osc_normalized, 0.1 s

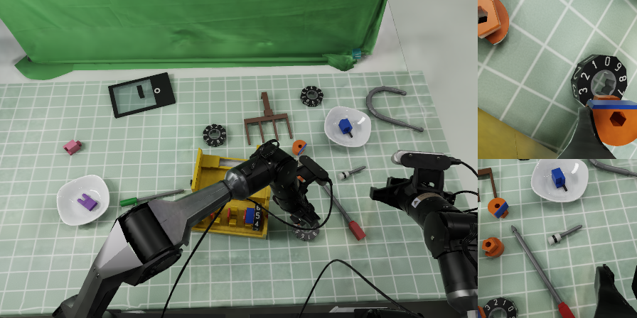R 263 -324 205, 63 -7 -77, -8 -100 3, 24. L 241 -142 76, -13 -33 -93, -79 -53 30, 39. Camera -1 -1 860, 44 0 -90, 0 -100 0

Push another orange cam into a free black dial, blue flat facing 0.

[0.000, 0.000, 0.000, 0.000, 0.000, 0.000, 0.54, -0.005, -0.012, -0.014, -0.003, 0.001, -0.009, 1.00]
